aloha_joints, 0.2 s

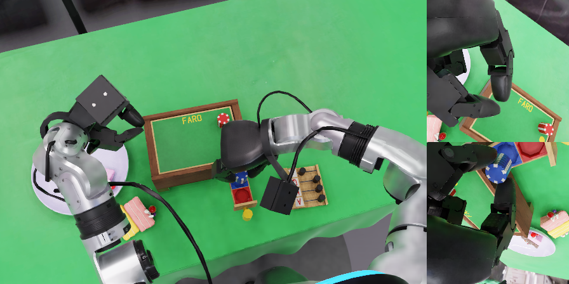R joints -56 -50 68 10 -27 -33 5, 266 -65 107, 2 -2 -100, 12 99 -1, 21, tips 15 67 130, 14 96 126, -32 41 64. L joints -47 12 17 18 52 23 -63, 370 87 204, -28 -70 -66, -96 24 15, 5, tips 7 -79 119, 7 -91 127, -39 -44 57. Camera 72 59 771, 38 -13 -92, -34 -94 0
[-0.821, 0.204, 0.299, 0.320, 0.912, 0.407, -1.105, 0.05, 0.007, -0.079, 0.119, 0.007, -0.091, 0.127, -0.039, -0.044, 0.057, -0.974, -0.874, 1.187, 0.178, -0.479, -0.582, 0.094, 0.22, 0.015, 0.067, 0.130, 0.014, 0.096, 0.126, -0.032, 0.041, 0.064]

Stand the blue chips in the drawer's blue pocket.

[-0.821, 0.204, 0.299, 0.320, 0.912, 0.407, -1.105, 0.03, 0.007, -0.078, 0.119, 0.007, -0.091, 0.127, -0.039, -0.044, 0.057, -0.975, -0.869, 1.189, 0.189, -0.484, -0.586, 0.086, 0.05, 0.015, 0.066, 0.130, 0.014, 0.097, 0.126, -0.032, 0.041, 0.064]
